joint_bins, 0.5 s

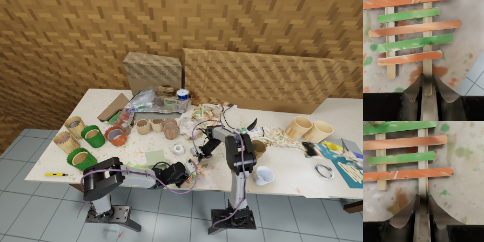R joints 13 120 79 -66 -39 -116, 300 -158 28, -36 56 -75, 84 54 0, 10. L joints -66 103 47 14 -5 -5, 187 -72 30, 39 -63 -67, -85 -52 0, 10. Camera -126 -51 903, 65 1 -76, 3 -100 1

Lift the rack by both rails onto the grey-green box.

128 127 127 128 128 128 0 128 128 128 128 128 128 0
